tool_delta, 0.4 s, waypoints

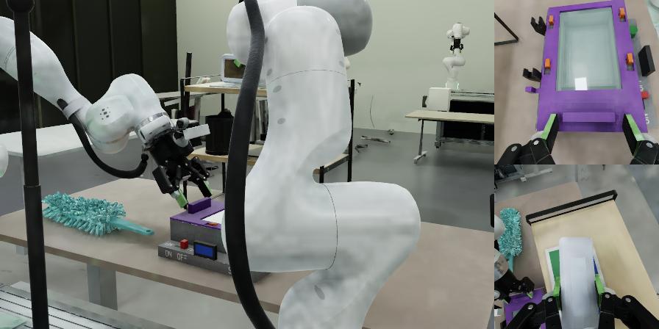R -4 51 1438, -41 83 38, 68 0 74, 46. L -113 361 1212, 52 78 -34, -54 0 -84, 86. Camera 458, 0 22 98, 100 0 0

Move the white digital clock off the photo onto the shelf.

R479526452490500516460 L503498451500502500501
